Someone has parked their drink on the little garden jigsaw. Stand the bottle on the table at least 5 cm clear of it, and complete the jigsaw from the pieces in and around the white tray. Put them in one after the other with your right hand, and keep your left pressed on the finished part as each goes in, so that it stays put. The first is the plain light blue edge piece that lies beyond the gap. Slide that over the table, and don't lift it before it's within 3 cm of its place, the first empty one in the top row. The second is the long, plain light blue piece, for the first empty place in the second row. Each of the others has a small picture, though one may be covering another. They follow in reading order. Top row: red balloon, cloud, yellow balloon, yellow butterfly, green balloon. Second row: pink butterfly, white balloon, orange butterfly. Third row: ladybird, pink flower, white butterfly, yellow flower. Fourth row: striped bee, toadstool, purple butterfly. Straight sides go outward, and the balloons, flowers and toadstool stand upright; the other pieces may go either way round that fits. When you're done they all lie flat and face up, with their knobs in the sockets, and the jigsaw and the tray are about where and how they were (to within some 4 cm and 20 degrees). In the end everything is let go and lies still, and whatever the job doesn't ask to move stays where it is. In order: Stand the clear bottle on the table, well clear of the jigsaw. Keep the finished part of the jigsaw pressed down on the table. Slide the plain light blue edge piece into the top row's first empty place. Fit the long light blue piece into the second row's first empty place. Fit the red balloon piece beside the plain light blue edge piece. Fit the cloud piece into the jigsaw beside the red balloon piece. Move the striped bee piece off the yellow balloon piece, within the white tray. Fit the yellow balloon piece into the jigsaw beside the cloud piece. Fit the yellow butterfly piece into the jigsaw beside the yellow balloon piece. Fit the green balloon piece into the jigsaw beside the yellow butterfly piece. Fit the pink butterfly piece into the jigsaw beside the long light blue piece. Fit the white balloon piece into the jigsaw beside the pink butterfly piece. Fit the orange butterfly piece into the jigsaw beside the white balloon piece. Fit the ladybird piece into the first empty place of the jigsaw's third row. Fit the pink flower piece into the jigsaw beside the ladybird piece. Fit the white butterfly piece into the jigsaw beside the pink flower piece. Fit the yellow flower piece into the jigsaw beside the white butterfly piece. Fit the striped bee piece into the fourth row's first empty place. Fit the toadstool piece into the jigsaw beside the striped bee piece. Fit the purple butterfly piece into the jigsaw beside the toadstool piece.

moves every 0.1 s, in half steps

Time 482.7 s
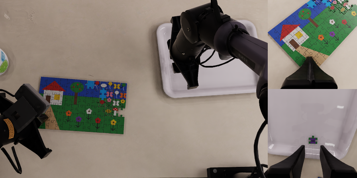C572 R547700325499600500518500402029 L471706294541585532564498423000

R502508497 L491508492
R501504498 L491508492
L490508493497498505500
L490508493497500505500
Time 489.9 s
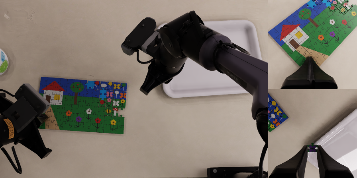C572 R537696316503600500563498578018 L471706294541585532564498423000

R434506447499472502500 L490508493
R431504445501472503500 L490508493
R428504443501472503500 L490508493
R431504445501476503500 L491508492
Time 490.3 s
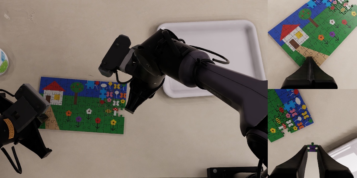C572 R527696308503600501549498587018 L471706294541585532564498423000

R428504445498476503500 L491508492
R426502449498476503500 L490508493
R431502452498476503500 L490508493
R445518457497474501500 L491508492
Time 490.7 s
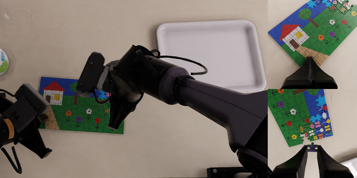C572 R516695301501600502536497593018 L471706294541585532564498423000

R457530463497472501500 L491508492
R471532472497476501500 L490508493
R481532485497476501500 L490508493
R490532493499478502500 L490508493
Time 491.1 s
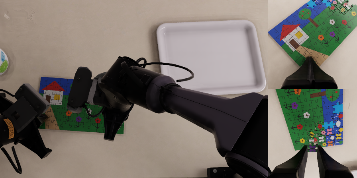C572 R513699297502600502523498597018 L471706294541585532564498423000

R498534496499480502500 L491508492
R501532496499482502500 L491508492
R503528495497488501500 L490508493
R506528495497490498500 L490508493
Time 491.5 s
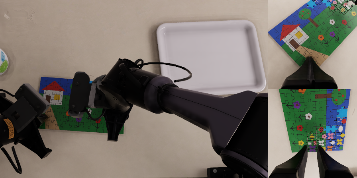C572 R512701298501600502514497599018 L471706294541585532564498423000

R509528497497490498500 L490508493
R513528499497488498500 L491508492
R511526498497490501500 L491508492
R509520497 L490508493
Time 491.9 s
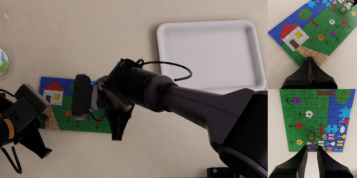C572 R514703298501600502508498600018 L471706294541585532564498423000

R505518496 L490508493
R503516495 L490508493
R502514494 L491508492
R502514494 L491508492
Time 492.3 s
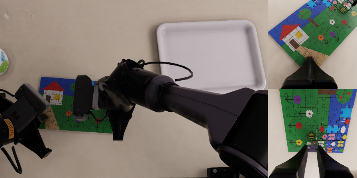C572 R514704298501600502507498600018 L471706294541585532564498423000

R503512495 L490508493
R502508497 L490508493
R501504498 L490508493
L491508492
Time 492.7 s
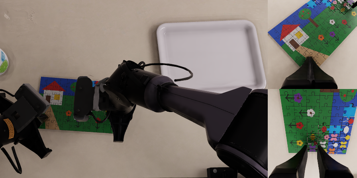C572 R514705298501600501507499600018 L471706294541585532564498423000

L491508492
L490508493
L490508493
L490508493
R506502499 L491508492
R510506500 L491508492
R513506499 L490508493
R512506501 L490508493
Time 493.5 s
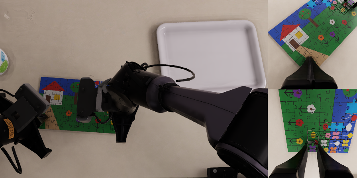C572 R516706297501600501507499600018 L471706294541585532564498423000

R512506501 L490508493
R509502501 L491508492
R504498501 L491508492
L490508493
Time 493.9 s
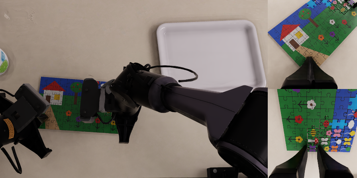C572 R517707297501600500507500600018 L471706294541585532564498423000

L490508493
L490508493
L491508492
L491508492
L490508493
L490508493
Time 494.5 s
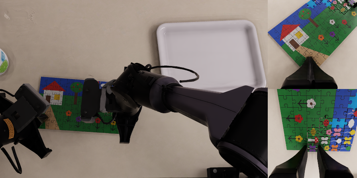C572 R517707297501600501508499600018 L471706294541585532564498423000

L490508493
L491508492
L491508492
L490508493
L490508493
R489496502 L490508493
R483492503 L491508492
R478490504 L491508492
R480494501 L490508493
R487498498 L490508493
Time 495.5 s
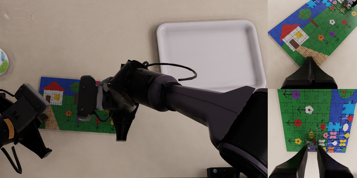C572 R515705298500600501507499600018 L471706294541585532564498423000

R491502499 L490508493
R498504499 L491508492
R504506498 L491508492
R509510497 L490508493
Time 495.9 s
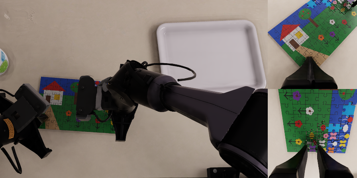C572 R515705298500600501507499600018 L471706294541585532564498423000

R514512497 L490508493
R515512496 L490508493
R510510500 L491508492
R504506501 L491508492
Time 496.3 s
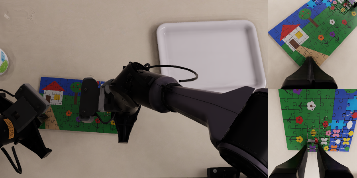C572 R517706297501600501508499600018 L471706294541585532564498423000

R503504502 L490508493
R503504502 L490508493
R503504502 L490508493
R502504501 L491508492
L491508492
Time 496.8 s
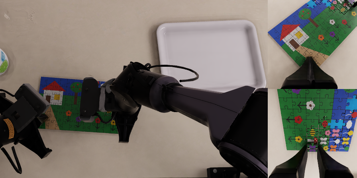C572 R517707298501600501508499600018 L471706294541585532564498423000

L490508493
L490508493
L490508493497500505500
L491508492
L491508492
L490508493
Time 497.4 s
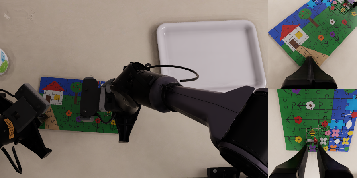C572 R517707298501600501508499600018 L471706294541585532564498423000

R493496500 L490508493
R486492500500502500500 L490508493
R481490499 L491508492
R483490500 L491508492
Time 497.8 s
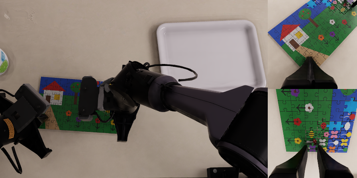C572 R516706298500600501508499600018 L471706294541585532564498423000

R487492498 L490508493
R495496497 L490508493
R502500497 L490508493495500504500
R507502497 L491508492
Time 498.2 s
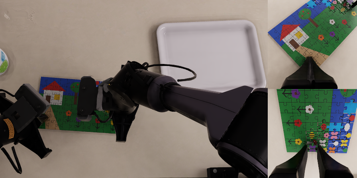C572 R516706298500600501508499600018 L471706294541585532564498423000

R511504495 L491508492
R509502497 L491508492
L490508493497498505500
L490508493497500505500
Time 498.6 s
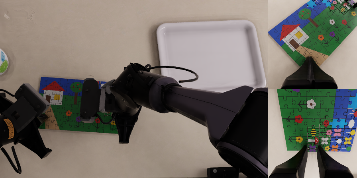C572 R517707297501600500508500600018 L471706294541585532564498423000

L490508493
L491508492
L491508492
L490508493
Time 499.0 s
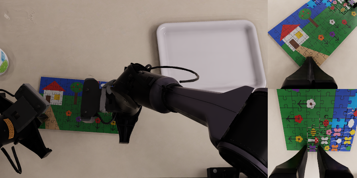C572 R517707297501600501509499600018 L471706294541585532564498423000

L490508493
L490508493
L491508492
L491508492
L491508492
L490508493
L490508493
R490496500 L490508493
R483492503 L491508492
R479490502 L491508492
R482492502 L490508493
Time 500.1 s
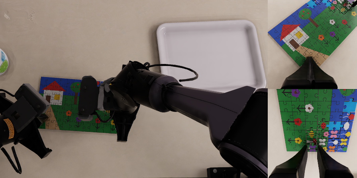C572 R516706298500600501508499600018 L471706294541585532564498423000

R490498498 L490508493
R492502497 L490508493
R499504497 L491508492
R505506496 L491508492
R509508497 L491508492
R515512496 L490508493
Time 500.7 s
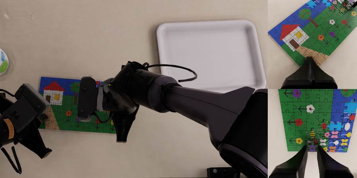C572 R516706298500600501508499600018 L471706294541585532564498423000

R512510496 L490508493
R506506499 L490508493
L491508492
L491508492
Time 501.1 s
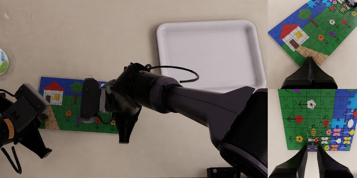C572 R517707297501600501508499600018 L471706294541585532564498423000

L490508493
L490508493
L490508493
L491508492
L491508492
L491508492
L490508493
L490508493
L490508493497500505500
L491508492
R492496502 L491508492
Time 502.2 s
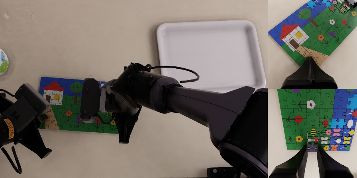C572 R517707297501600501509499600018 L471706294541585532564498423000

R486494503 L490508493
R482490502 L490508493497500505500
R482492502 L490508493497500505500
R487496498 L490508493
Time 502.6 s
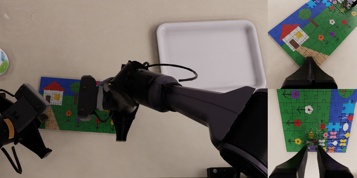C572 R515706298499600502508498600018 L471706294541585532564498423000

R492500497 L490508493
R501502496 L490508493
R505506496 L490508493
R509508494 L490508493
R515510493 L490508493497500505500
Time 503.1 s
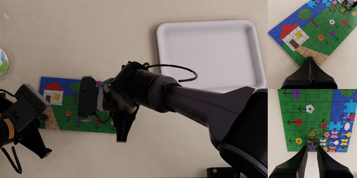C572 R516706298500600501509499600018 L471706294541585532564498423000

R512508496 L490508493
R506504499 L490508493
L490508493
L490508493
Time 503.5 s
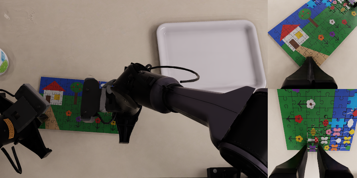C572 R517707297501600501509499600018 L471706294541585532564498423000

L490508493
L490508493497498505500
L490508493
L490508493
L490508493495500504500
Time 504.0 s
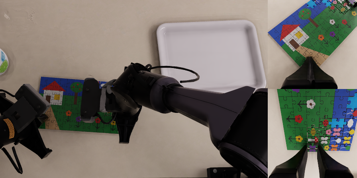C572 R517707297501600501509499600018 L471706294541585532564498423000

L490508493495500504500
L491508492
L491508492
L491508492
